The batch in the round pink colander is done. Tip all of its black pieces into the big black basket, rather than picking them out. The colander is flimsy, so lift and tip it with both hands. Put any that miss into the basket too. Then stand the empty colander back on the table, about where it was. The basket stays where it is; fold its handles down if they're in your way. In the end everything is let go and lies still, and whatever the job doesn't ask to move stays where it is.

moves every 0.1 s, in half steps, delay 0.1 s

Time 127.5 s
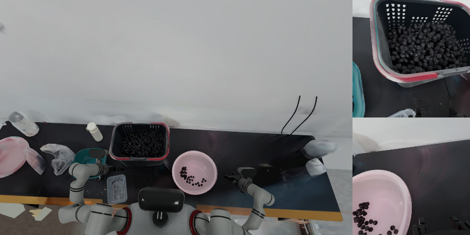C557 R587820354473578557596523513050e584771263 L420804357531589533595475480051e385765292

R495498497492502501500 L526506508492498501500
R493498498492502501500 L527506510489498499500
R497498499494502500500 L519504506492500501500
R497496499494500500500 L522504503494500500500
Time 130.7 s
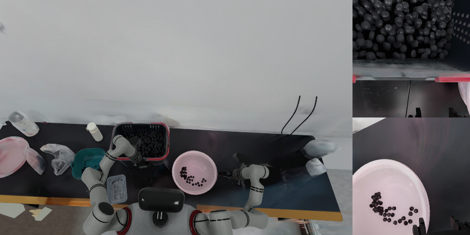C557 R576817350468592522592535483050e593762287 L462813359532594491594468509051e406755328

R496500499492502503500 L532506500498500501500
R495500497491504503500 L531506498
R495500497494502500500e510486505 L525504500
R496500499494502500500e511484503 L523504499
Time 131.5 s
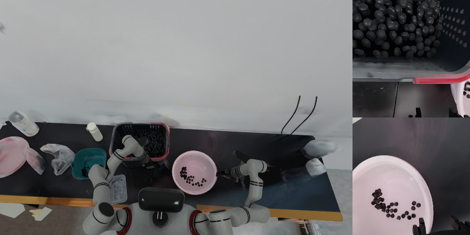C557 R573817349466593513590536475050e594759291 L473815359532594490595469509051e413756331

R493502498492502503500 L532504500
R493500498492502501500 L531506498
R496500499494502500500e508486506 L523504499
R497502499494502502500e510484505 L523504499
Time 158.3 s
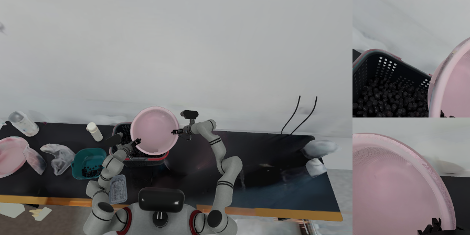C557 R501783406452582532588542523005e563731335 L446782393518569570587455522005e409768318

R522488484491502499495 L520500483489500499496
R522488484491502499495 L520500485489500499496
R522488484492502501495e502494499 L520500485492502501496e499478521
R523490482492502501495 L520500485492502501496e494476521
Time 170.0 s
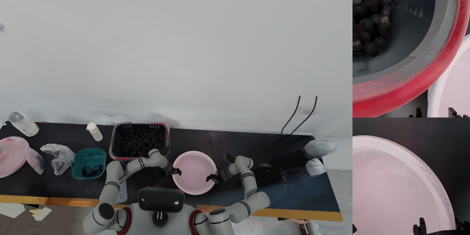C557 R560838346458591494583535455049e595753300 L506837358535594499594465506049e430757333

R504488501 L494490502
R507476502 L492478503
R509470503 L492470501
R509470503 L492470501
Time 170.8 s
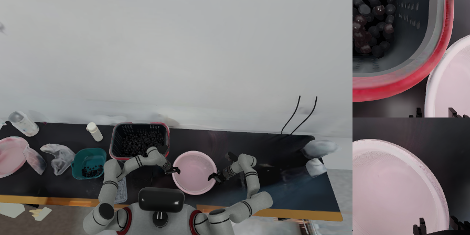C557 R563831346458591493582535455049e597750299 L503831358535594500594465506049e427754335

R509470503 L492470501
R507480502 L494480502
R507480502 L494480502
R507474502 L495474497
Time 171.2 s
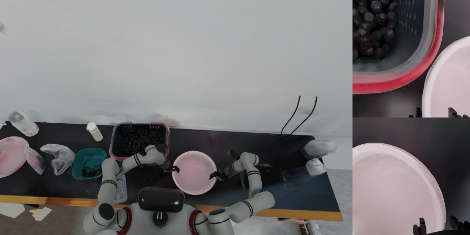C557 R564826346458591493582535455049e598747300 L502826358535594500594465506049e425752336

R510470505 L494470500
R509470503 L494470500
R507480502 L494480502
R503492503 L498492501
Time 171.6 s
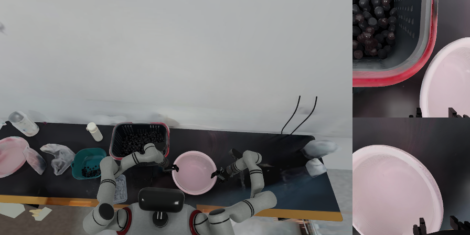C557 R566821346458591493582535455049e599745300 L501821358535594500594465506049e424750337

L499498498
hold
hold
hold
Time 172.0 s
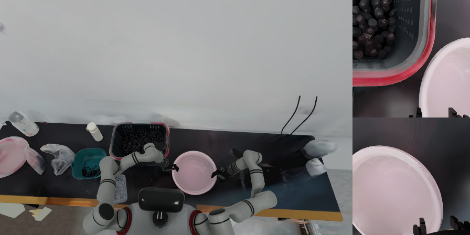C557 R566820346458591493582535455049e599744300 L501820358535594500594465506049e424749337

hold
hold
hold
hold
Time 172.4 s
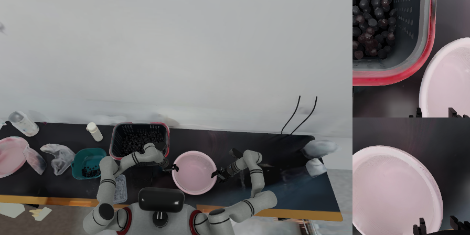C557 R566820346458591493583535455049e599744300 L501820358535594500594465506049e424749337

hold
hold
hold
hold
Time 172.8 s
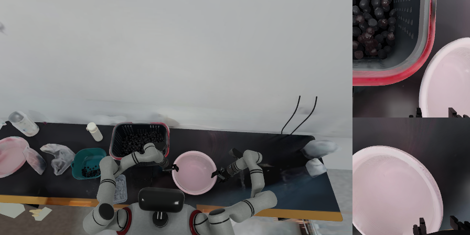C557 R566820346458591494583535455049e599744300 L501820358535594500594465506049e424749337

hold
hold
hold
hold
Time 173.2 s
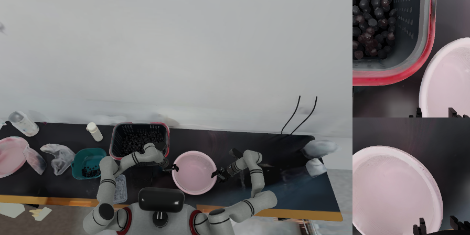C557 R566820346458591494583535455049e599744300 L501820358535594500594465506049e424749337

done
